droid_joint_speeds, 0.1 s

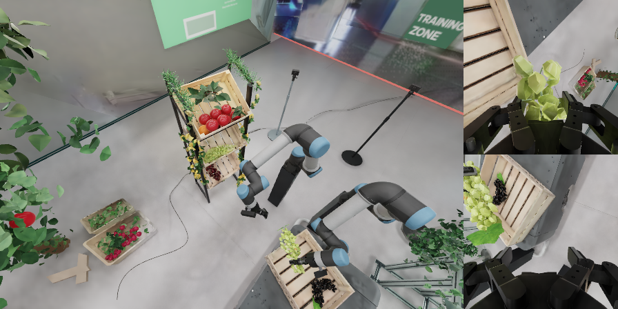R joints -199 -66 96 -103 -65 -42, 592 -198 401, -11 49 -86, 31 -81 -50, 85. L joints -196 -57 113 -179 -109 -73, 648 117 338, 40 -45 -80, 65 -47 59, 54. Camera 988 -97 1559, -45 -41 -79, -67 74 0

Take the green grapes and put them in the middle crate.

[0.19, 0.42, -0.74, 1.05, 0.46, -0.64, 0.00, -0.05, 0.13, -0.03, -0.49, -0.21, 0.13, 0.83]
